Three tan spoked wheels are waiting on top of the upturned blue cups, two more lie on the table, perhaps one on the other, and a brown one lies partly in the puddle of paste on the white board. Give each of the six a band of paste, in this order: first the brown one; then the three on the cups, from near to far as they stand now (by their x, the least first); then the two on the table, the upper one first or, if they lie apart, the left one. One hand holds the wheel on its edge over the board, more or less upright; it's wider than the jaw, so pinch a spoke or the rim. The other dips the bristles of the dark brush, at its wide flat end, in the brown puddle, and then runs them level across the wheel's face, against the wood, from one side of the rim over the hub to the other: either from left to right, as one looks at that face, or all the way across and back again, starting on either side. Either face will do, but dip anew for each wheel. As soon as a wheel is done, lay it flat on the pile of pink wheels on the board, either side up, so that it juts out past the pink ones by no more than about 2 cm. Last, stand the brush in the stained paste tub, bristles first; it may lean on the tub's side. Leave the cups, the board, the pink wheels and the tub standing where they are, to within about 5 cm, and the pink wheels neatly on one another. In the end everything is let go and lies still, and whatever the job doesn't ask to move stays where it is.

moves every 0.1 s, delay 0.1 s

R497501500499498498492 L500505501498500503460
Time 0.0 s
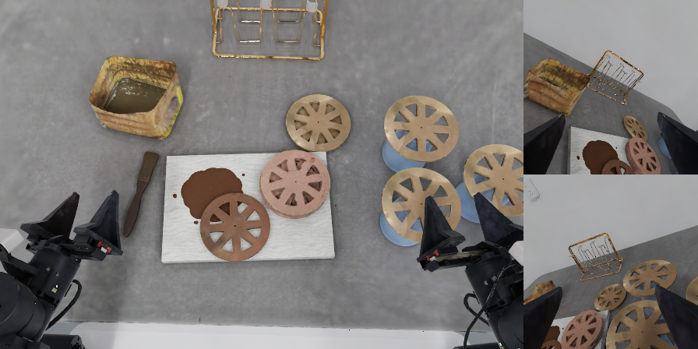C568 R564657306474510596588542520088 L441660310533511594578441480088

R493502500497496495492 L500511502496501505460
R487504499494491491495 L499521505493502511471
R483504498493489488500 L500528506492503515489
R480506498492487486500 L501533506490503517500
R480507498492486485500 L499533506490503518500
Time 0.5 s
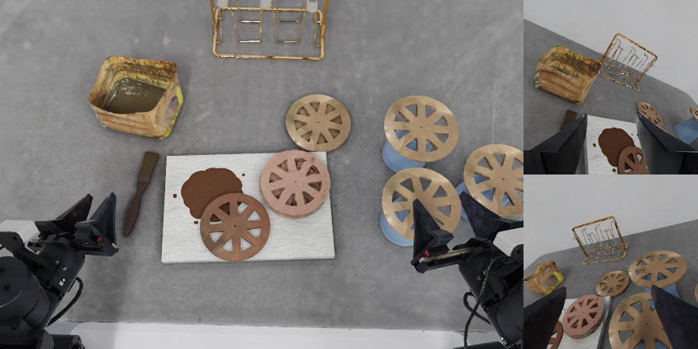C568 R559659306465521591590535527080 L441669312532525591585451483045

R481507498492486485500 L498533507490502518500
R480506498492485485500 L498533507490503518500
R480506498492486485500 L498531508491503518500
R480506498492486485500 L498530508491503518500
R482507498492487485500 L498530509491503518500
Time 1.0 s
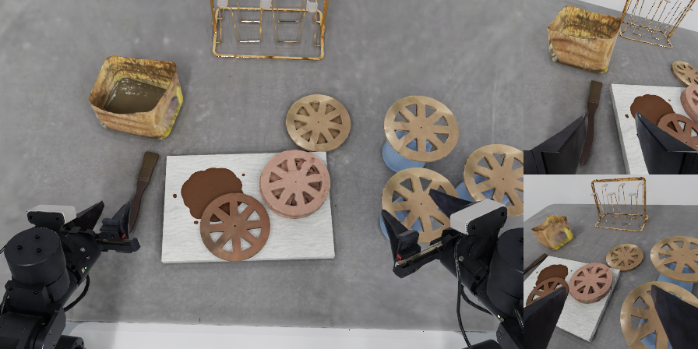C568 R548663306451547574587518546080 L440688315525552581596476486045

R483507498492487484500 L498529509492503518500
R483507498491486484500 L498530508494502516500
R483506498491486485500 L498532508495502514500
R482507498491487485500 L498526506497501509500
R482507498492487485500 L499519505500501505500
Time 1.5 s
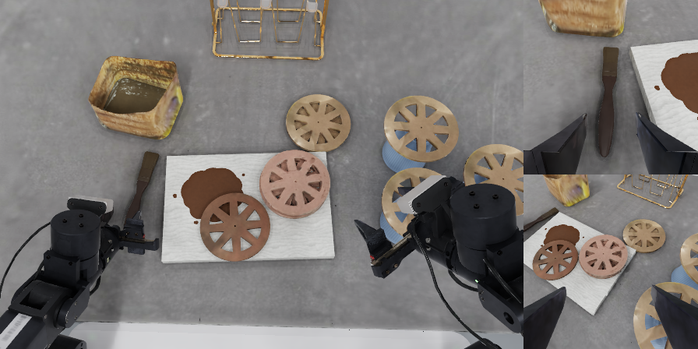C568 R539666306451569553578507562080 L439705317513569572599497484045

R483507498492487485500 L500508504
R483507498491486485500 L501500503
R483507498491486485500 L501497503
R484507497491486485500 L501499502
R484507497491487486500
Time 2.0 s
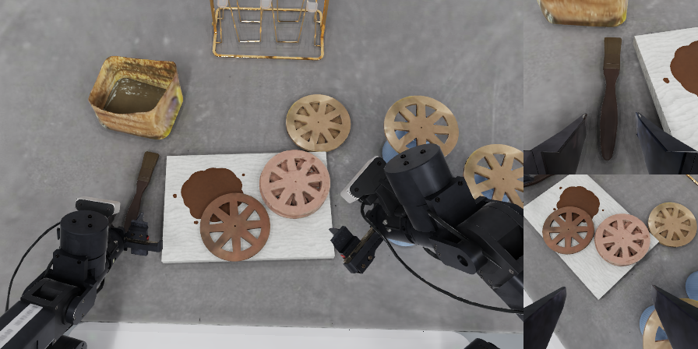C568 R530669306460586531563501578080 L439707317513568572599499484045

R486506497492488487500 L500498501
R491505498494491490500
R494504498495493492500
R494503498495494493500
R493503498495494493500
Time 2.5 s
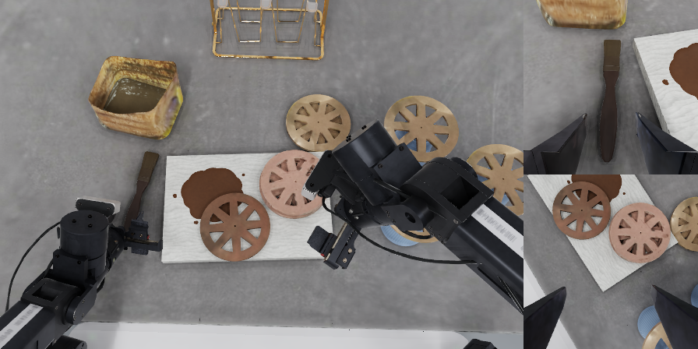C568 R524670306470594517550501586080 L439707318513567573599499484045

R494503498496494493500
R496503499497496495500
R496503499497496495500
R495503499496495494500
R496502498497496495500
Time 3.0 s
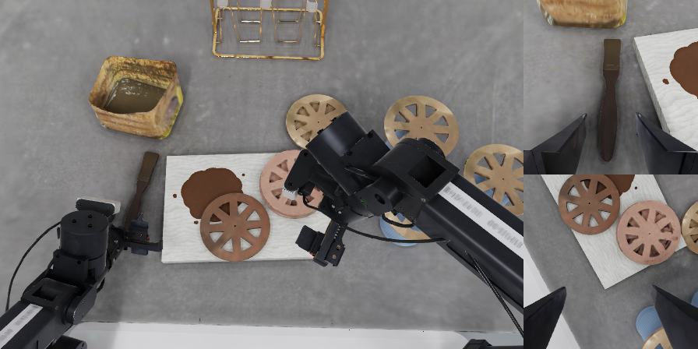C568 R521671306477597510544501590080 L439707317513568572599499484045

R500502498498498498500
hold
hold
hold
hold
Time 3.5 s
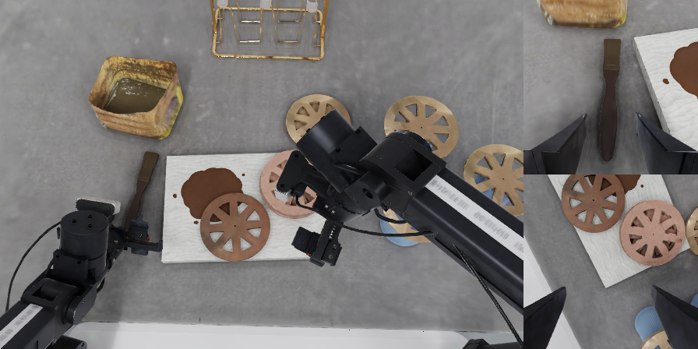C568 R520672306478597509542501591080 L439707317513568572599499484045

L500503502
L499506503500502500500
L500504503
L501504502
L501505502501503499500
L500507502501503499500
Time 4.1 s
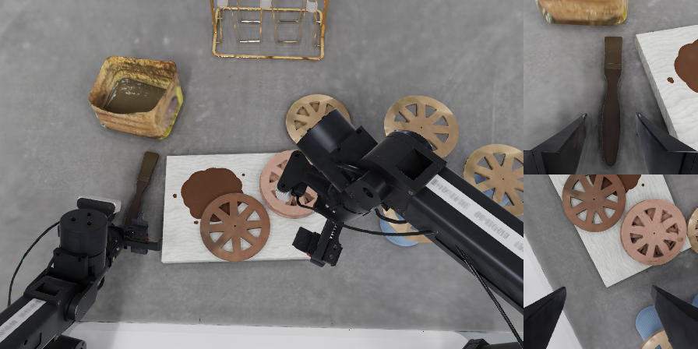C568 R520672306478597508542502591080 L439709318514568572598499482045

L501505503501503499500
L501505502
L502506502
L502506501
L501505501
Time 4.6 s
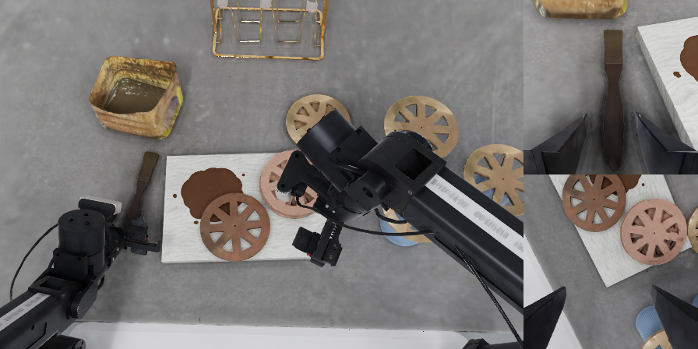C568 R520672306478597508542502591080 L438713319515568572598499480045

L501506500
L502505500
L502505500
L501507499
L500500500
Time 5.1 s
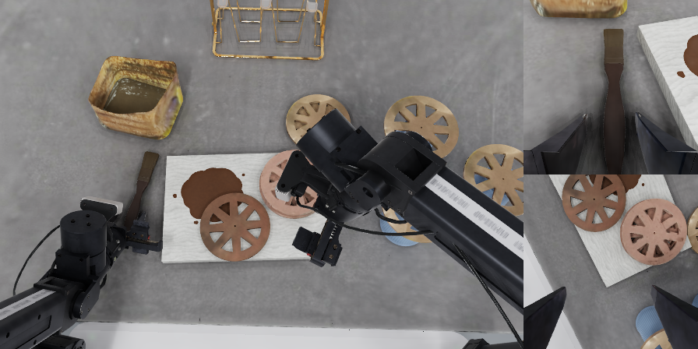C568 R520672306478597508542502591080 L439714321516566574598499480045

L500500500500500500500
hold
hold
hold
hold
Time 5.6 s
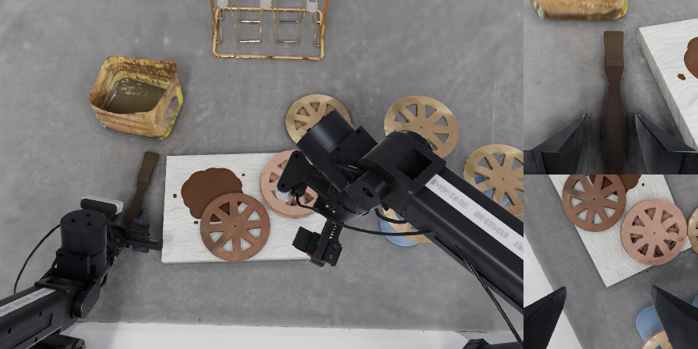C568 R520672306478597508542502591080 L439714321516566573598499480045

hold
hold
R493505501500500498500 L500501499500500500460
R487510503499499497500 L500501499500500500460
R479517505499498496500 L500501499499500500469
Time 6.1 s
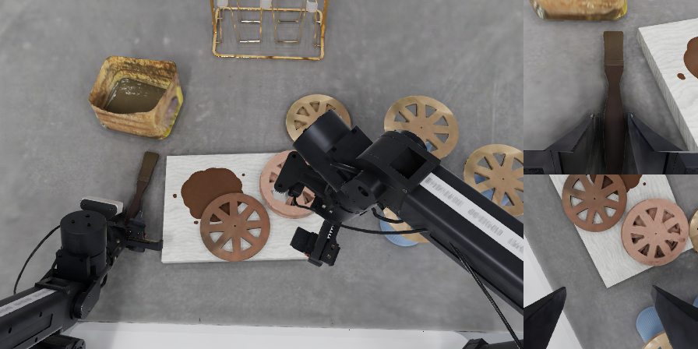C568 R518674306480598506540503591080 L439714321516566574598499480020

R474520507500498495500 L500501500499500500480
R476517507500499496500 L500501499499500500480
R476517507500499496500 L500501499500500500480
R474519508500499495500
R475520506499498495500
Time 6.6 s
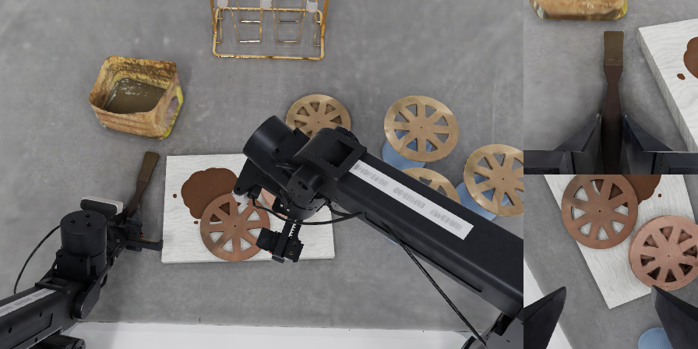C568 R506684309488599502537502593080 L439714321516566574598499480020

R476520506499498495500 L500492500
R474521507499498495500 L500484500
R477520506499498495500 L500481501
R477521505499498494500 L500482501500500500490
R476523506499498494500 L500483501499501501490
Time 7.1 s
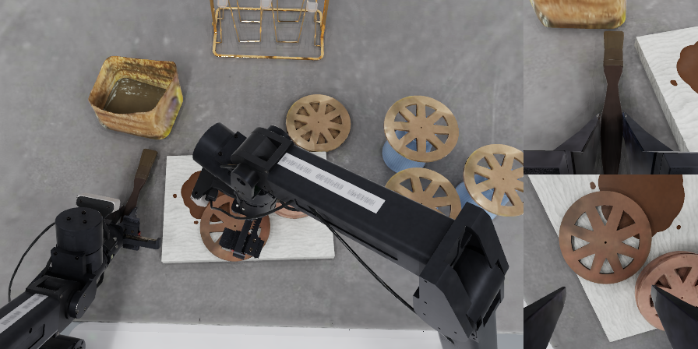C568 R494694312495600499533503595080 L439709320516567573598499480020

R481521504499499495500 L500486502
R488517502500499496500 L499482502497505503490
R491514502500500496500 L498476502495508504490
R495509502 L498475501492513506490
R499504500 L498481499489515508490
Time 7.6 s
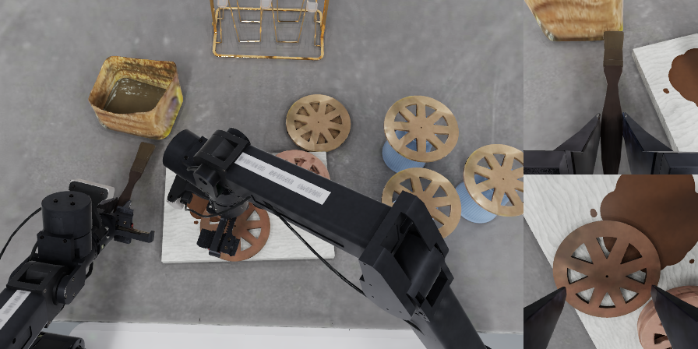C568 R487702314500600497531503595080 L437699321517572567596503472020

L498484498488517509490
L498484498489517508490
L498483498489517508490
L498483499489517508490
L497483499489517508490
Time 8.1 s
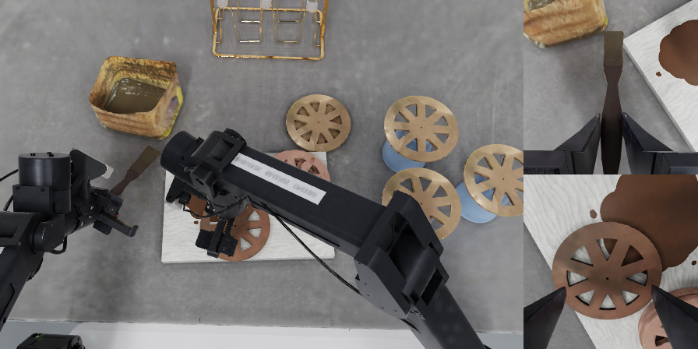C568 R487702314501600497531502595080 L435691321519586546586508449020

L497483498489516508490
L497483497489516508490
L496483498489516508490
L496483498488516508490
L495483498488516508490
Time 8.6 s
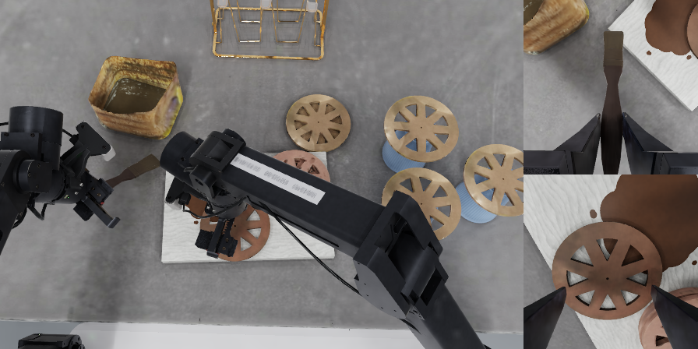C568 R487702313501600497531502595080 L433683321515596525570508429020

L495484497488516508490
L496485496489514508490
L498489497492511505490
L498491497494509504490
L499492498494508503490
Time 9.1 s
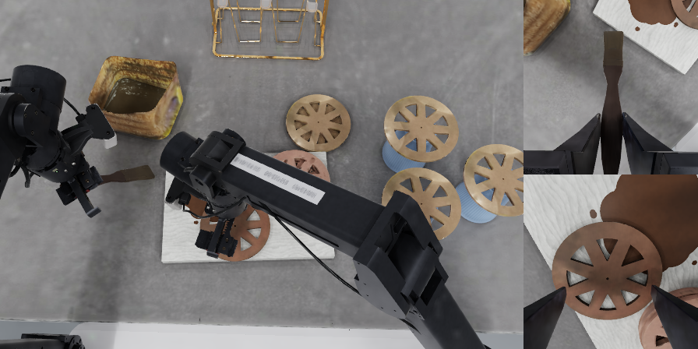C568 R487702313501600497531502595080 L430677321507599508554503416020

L499492499495507503490
L499492499495507503490
L500495499496505502490
L500495499496505502490
L499494499495506502490
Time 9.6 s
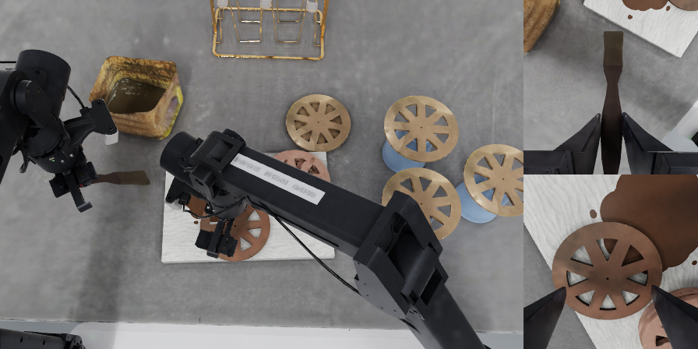C568 R487702313501600497531502595080 L429674321502600501546500411020

L500495499497505501490
L501498498
L502499499
L502499500
L502499500
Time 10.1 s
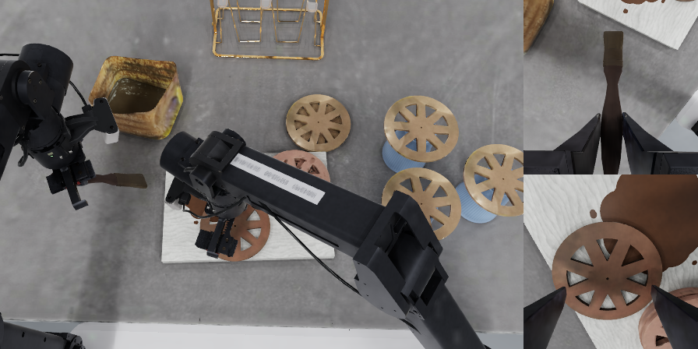C568 R487702313501600497531502595080 L429673321501600499542498409020

hold
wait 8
R500503499
R500506498
R500511498
R500512500
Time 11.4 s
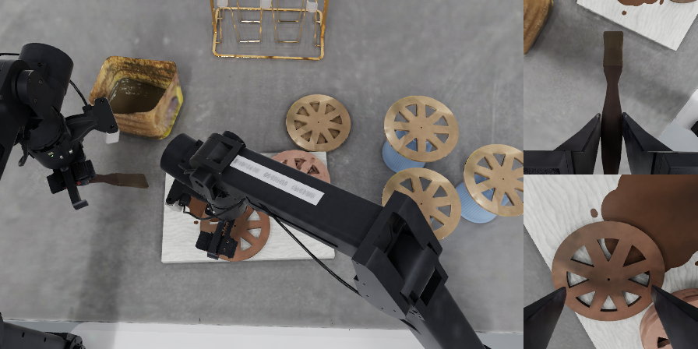C568 R487704313502600497531502595080 L429673321501600499542498409020

R500510501
R500509501
R500509500
R500507500
R500507500
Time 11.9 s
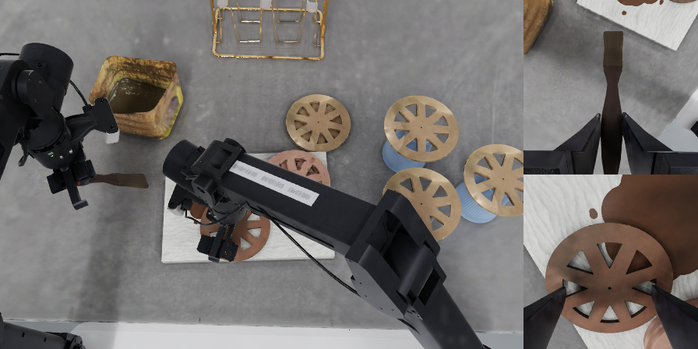C568 R487708313502600497531502595080 L430673321501600499542498409020

R501508501
R501507501
R500504500
R500502500
R500502501
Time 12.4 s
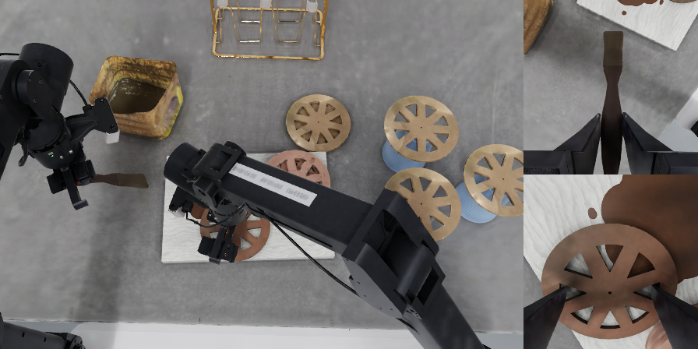C568 R487709313502600497531502595080 L430673321501600499542498409020

R500502501
R500502501
R500502500
R500502500
R500502501
R500502501500500501472
R500502500500500501472
R500501500500500501483
R501502500499500501486
R501502500499500500486
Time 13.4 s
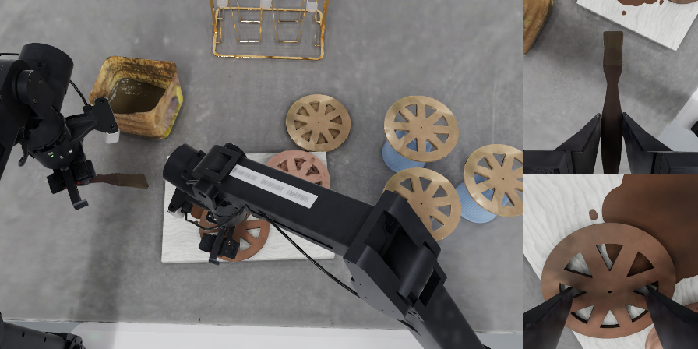C568 R487709313501600499531501595067 L430673321501600499542498409020

R501502500499500500486
R501502500
R501502500
R500492500
R499481499
R500471498
R501465498
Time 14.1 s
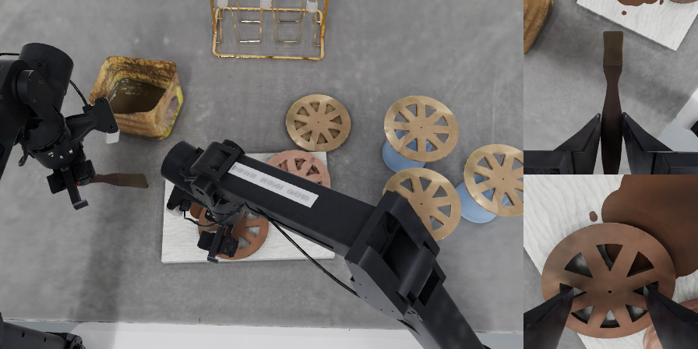C568 R487705313502600499531501595066 L430673321501600499542498409020

R502468498499500501490
R502472498499500503490
R503476500499501508490
R504476503499501513490
R503479506500502518490
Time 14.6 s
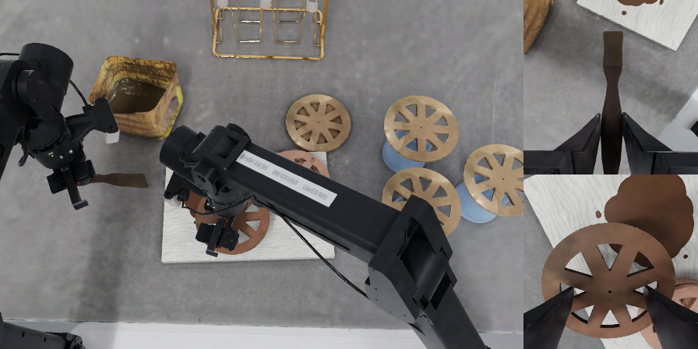C568 R488694313494600498532504595066 L430673321501600499542498409020

R502483507500501521490
R501485507500501523490
R500484508500501523490
R499483508500501523490
R499483507501501524490
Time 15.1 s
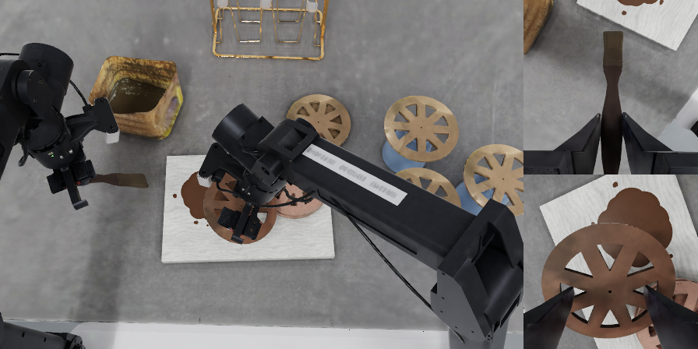C568 R491690316463593498534515593066 L430673321501600499542498409020

R499482507501501524490
R499481508501500524490
R499481508501500524490
R500481508502500524490
R499480508502501524490 L509503501499499501490
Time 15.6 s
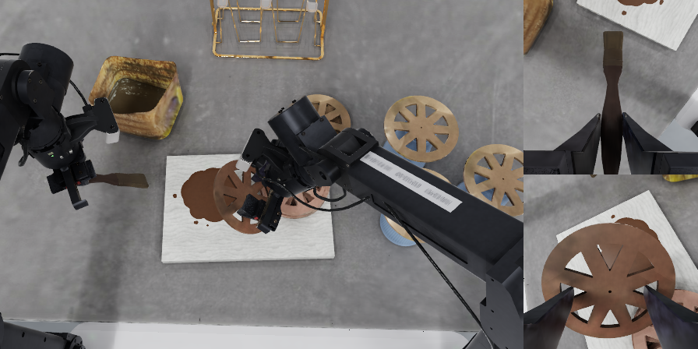C568 R494687320435576500531526591066 L430673321501600499542498409020

R500478508502501524490 L519506501499498503490
R500479507501501522490 L528509501498497504490
R499481506501500519490 L531510502498495505490
R499482505502500517490 L533512503498494505490
R499484502502500512490 L519507503500495504490
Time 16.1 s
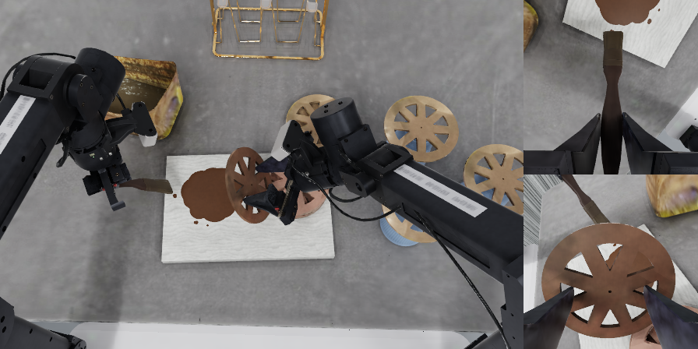C568 R495684323416554504526534590066 L444677321497600494544496410020

R500483503502500512490 L519507503500496504490
R500484503502500513490 L522508503500496505490
R501485504502500513490 L526510502499496505490
R500485503502499512490 L520508503500496504490
R500487502502499508490 L510504502500497503490
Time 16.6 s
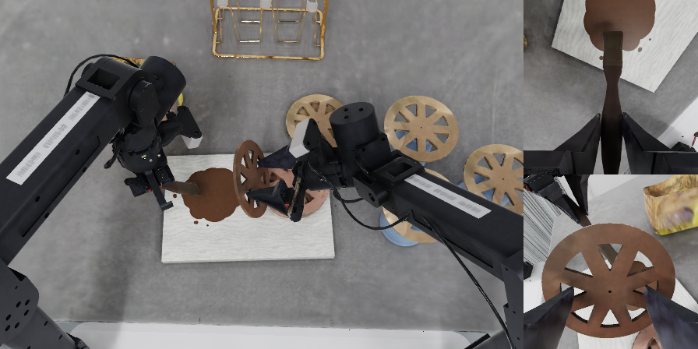C568 R496681324408540506522537590066 L455681321492599492548497412020

R500488502501499508490 L507505502500498503490
R501489502501500509490 L506506502500498503490
R501489502501500510490 L507507501
R501489502502500509490 L506506502
R501489501502499508490 L505505503
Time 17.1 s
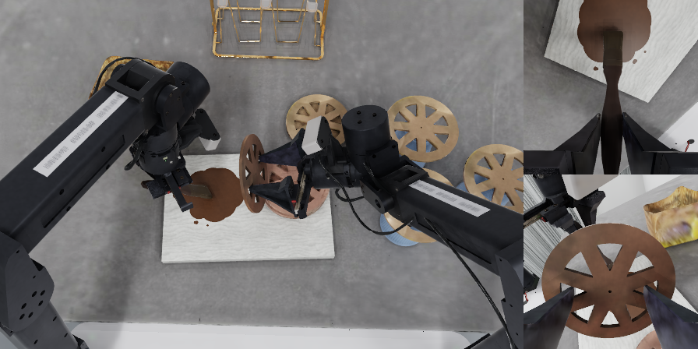C568 R497679325405529508519539590066 L459683321490599491549497413020

R501490501501499507490 L504505503501498502490
R501490502501499507490 L501507502
R501490502501500508490 L499508502
R501490501502500507490 L498506502
R500491500502499505490 L498504502
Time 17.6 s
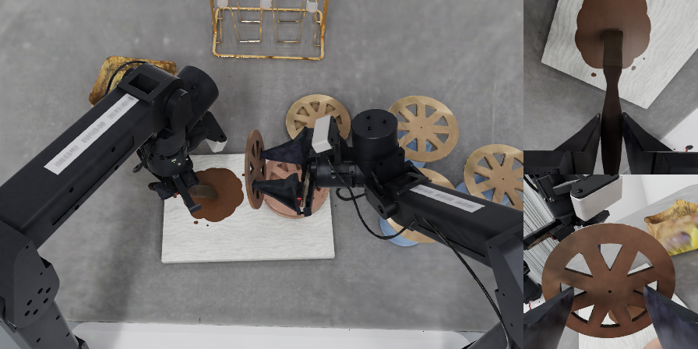C568 R498678326402520509517541590066 L460685321490599491550497414020

R500493500502499503490 L498504502
R500495499 L498504502
R500495499 L498504502
R500495500 L498504502
R500495500 L499504502
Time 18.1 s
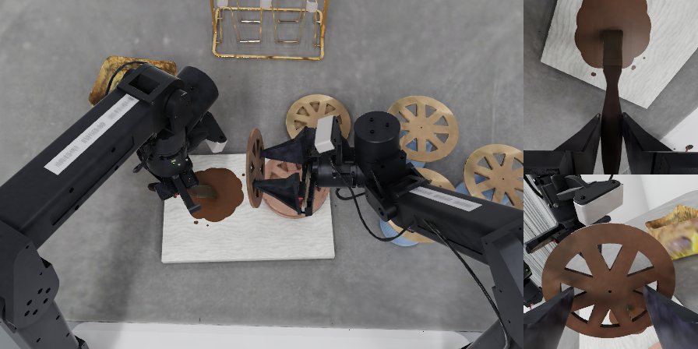C568 R497677326402519508515541590066 L460685321489599491550497414020

R500496500 L499503503
R500496500 L499503503
R500497500 L500503503
L500502503
L500502503
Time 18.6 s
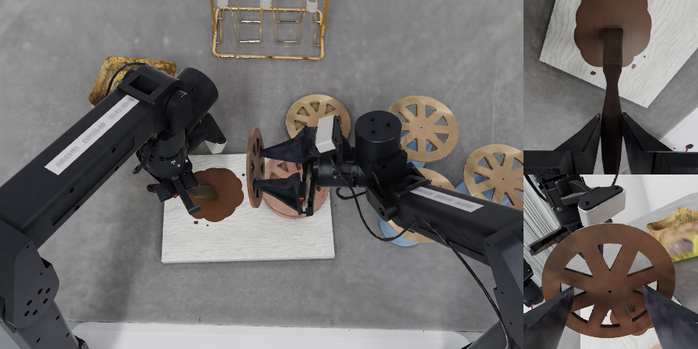C568 R497676326402518508515540590066 L460686321489599490550497414020

L500502503
L500496504501501499490
L500491505502501498490
L500487508503504493490
L499485509502507489490
L500487512503510485490
L501491513504512483490
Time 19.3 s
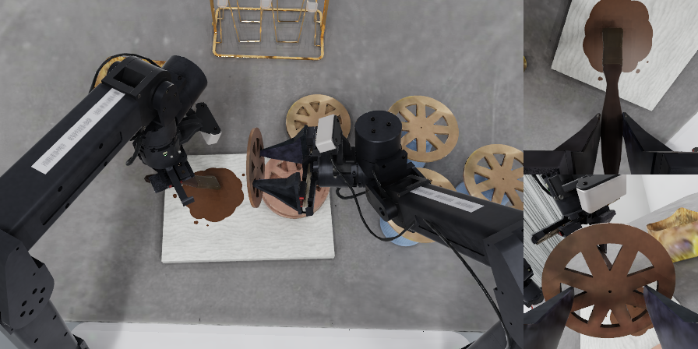C568 R497676326402518508515540590066 L460683325500600495545495411020

L502493513505512481490
L502493512505512481490
L503492513505513481490
L503492513505513481490
L504492512505513480490
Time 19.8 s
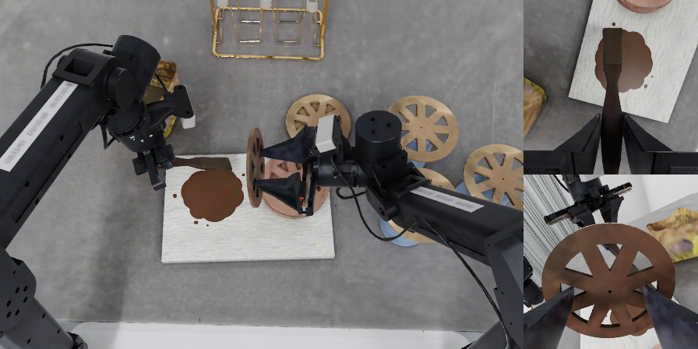C568 R497676326402518508515540590066 L460681333528596499528491404020

L504493512504513480490
L504494512504513481490
L504492512505512481490
L504491513506512480490
L504490512505512480490
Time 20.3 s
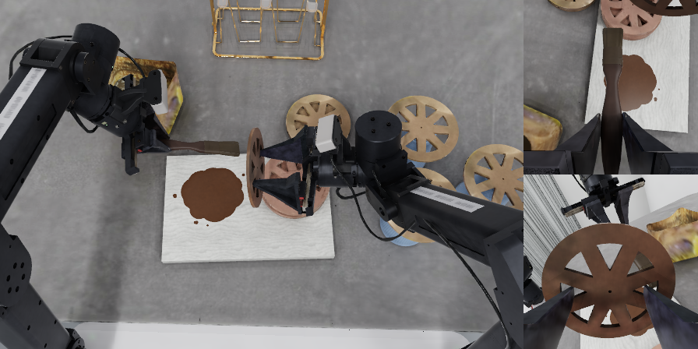C568 R497676326402518508515540590066 L460680340554584498510492401020

L504492507503509486490
L506492503502507489490
L508491502502506489490
L508492503502506488490
L505492502501504491490
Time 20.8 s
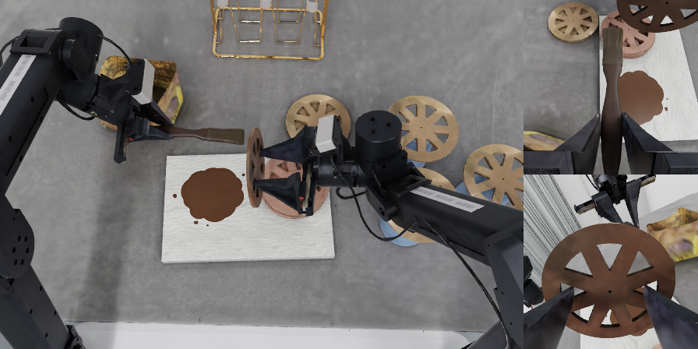C568 R497676326402518508515540590066 L462679344567574496498496400020

L506493500501503494490
L509492499500503495490
L510493499500502495490
L508494498500502496490
L505494498500501497490
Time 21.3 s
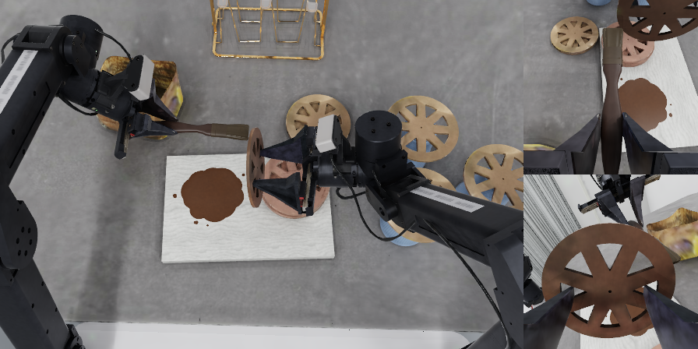C568 R497676326402518508515540590066 L463678345570571495495497400020

L503495497499501497490
L503495497499501497490
L503495498499501497490
L503494498
L502496498
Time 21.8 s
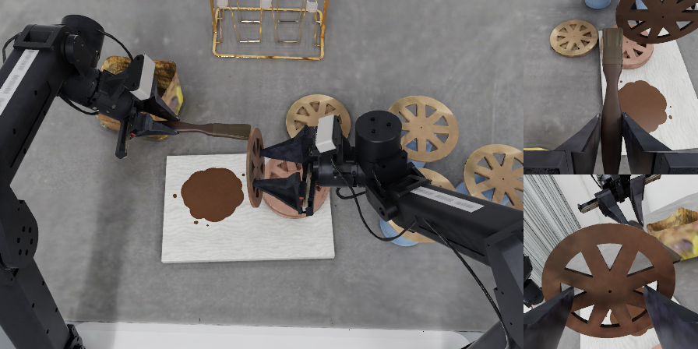C568 R497676326402518508515540590066 L464677345571570494494497400020

L501498498
hold
hold
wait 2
L503498501500500496490
L507497502500501492490
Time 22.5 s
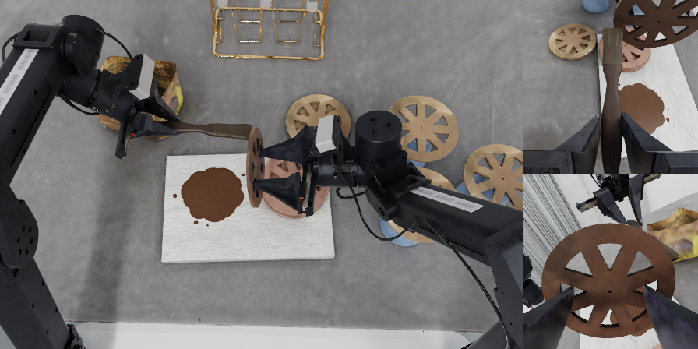C568 R497676326402518508515540590066 L465677345573568493494496400020

L509497501500501494490
L508499501
L503500494
L502500487
L500499477
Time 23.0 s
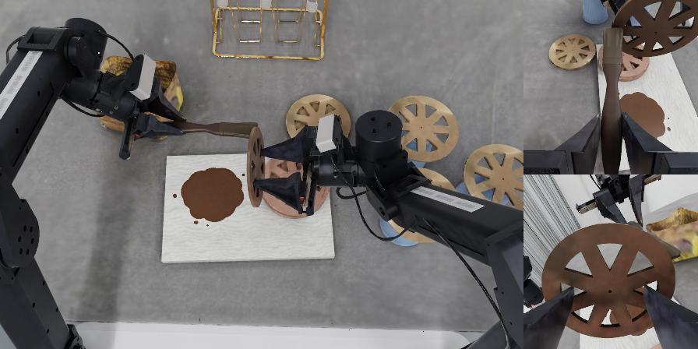C568 R498676326402518508515540590066 L467677343576564492493496400020

L500498471
L500499467
L500499468
L500499468
L500499470
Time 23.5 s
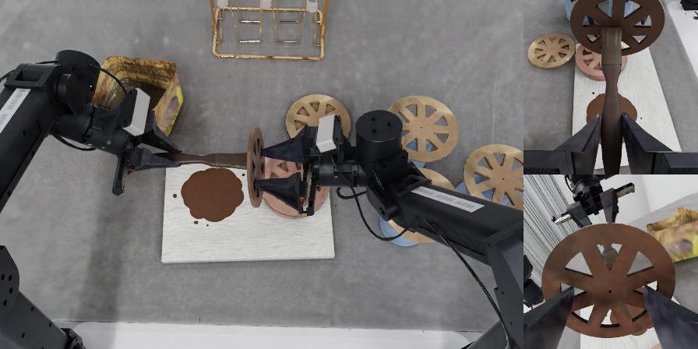C568 R498676326402518508514540590066 L465676327576565492493496400020

L500499480
L500499483
L501499483
L500499483
L501499486
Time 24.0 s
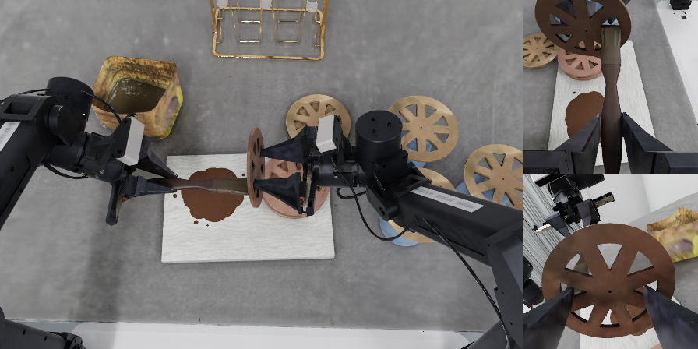C568 R497676326402518507514540590066 L465676319576565493494497400020

R500500502 L501499489
L501499491
L501499491
L501499490
L501499490
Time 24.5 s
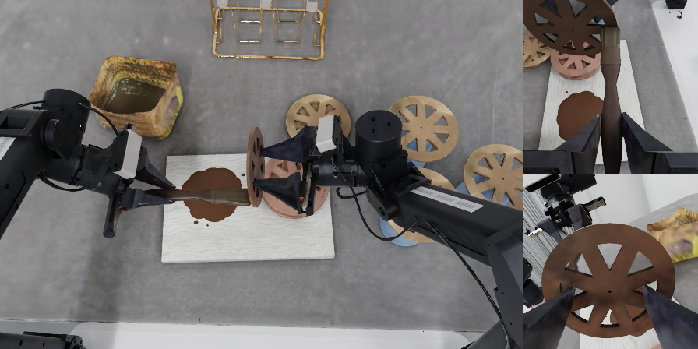C568 R498676326402518508515540590066 L464676315576565493494497400020

L501499490
L501499493
L501499496
L502499498
L502499498
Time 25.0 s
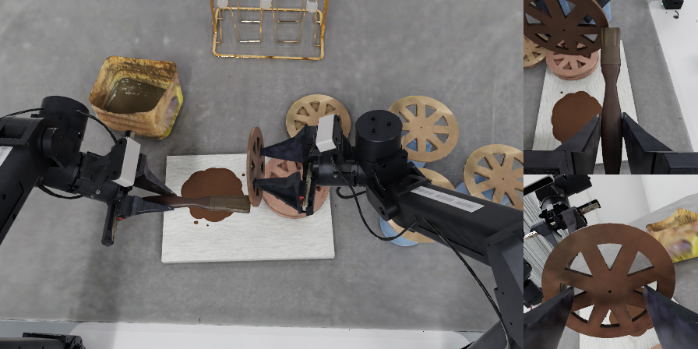C568 R498676326402518508515540590066 L464676312576565493494497400020

L501499498
L501499499
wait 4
R501503501500500496490 L495500500
R503504501500499493490 L489500500
R505509501501498487490 L484500502500498504490
R507512500501496483490 L481502505499496508490
